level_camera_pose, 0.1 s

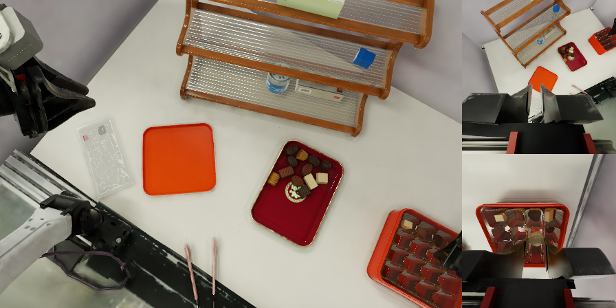R 487 687 -42, 18 93 33, 87 0 -49, 32. L -210 390 199, 73 48 49, 56 -1 -83, 20. Camera 762, 1 96 27, 100 -1 0
R622672240518593533587500451032 L447597300573548549556499417020

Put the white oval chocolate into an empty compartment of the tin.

R621674240517593531588500452026 L448597300573548549556499417020
